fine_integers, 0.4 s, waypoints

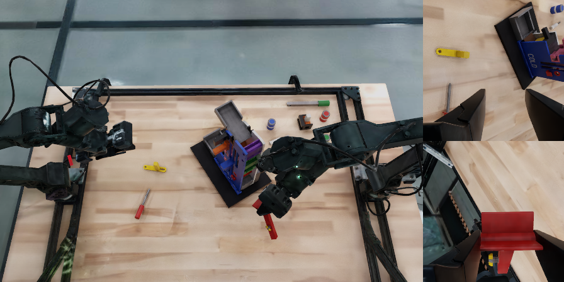R -109 -104 275, -36 54 -76, 60 -49 -63, 43. L 58 240 220, 15 -57 -81, 1 -81 58, 33. Camera -310 11 1041, 43 1 -90, 0 -100 -1
-10878,-10352,27467,-22392,-9723,1538,4328,5773,23990,22044,25162,705,1851,3278

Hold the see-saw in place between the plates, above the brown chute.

-15294,1975,29365,-19513,-10582,-2534,0,5774,23990,22044,25166,703,1849,3278
